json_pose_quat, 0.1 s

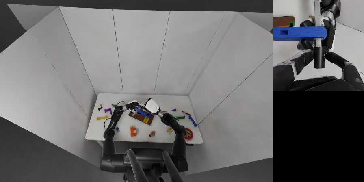R 400 2 394, 51 55 -66, 17 69 70, 19, tips -7 130 175, -6 171 176, -9 119 108, -35 125 113, -59 129 105. L 380 13 347, -81 -59 6, 49 -61 63, 18, tips 7 130 179, 7 171 178, 12 121 112, 39 124 115, 64 129 106. Camera -107 55 1200, 64 -1 -77, 1 -100 1
{"right": {"position": [0.400, 0.002, 0.394], "rotation": [0.219, 0.177, 0.894, 0.349], "gripper": 0.019, "thumb": [-0.007, 0.130, 0.175], "index": [-0.006, 0.171, 0.176], "middle": [-0.009, 0.119, 0.108], "ring": [-0.035, 0.125, 0.113], "little": [-0.059, 0.129, 0.105]}, "left": {"position": [0.380, 0.013, 0.347], "rotation": [0.441, 0.686, -0.018, -0.578], "gripper": 0.018, "thumb": [0.007, 0.130, 0.179], "index": [0.007, 0.171, 0.178], "middle": [0.012, 0.121, 0.112], "ring": [0.039, 0.124, 0.115], "little": [0.064, 0.129, 0.106]}}

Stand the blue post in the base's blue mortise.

{"right": {"position": [0.401, 0.001, 0.395], "rotation": [0.220, 0.181, 0.893, 0.349], "gripper": 0.031, "thumb": [-0.007, 0.130, 0.176]}, "left": {"position": [0.380, 0.012, 0.349], "rotation": [0.444, 0.685, -0.018, -0.577], "gripper": 0.000, "thumb": [0.007, 0.129, 0.179], "index": [0.007, 0.171, 0.177]}}
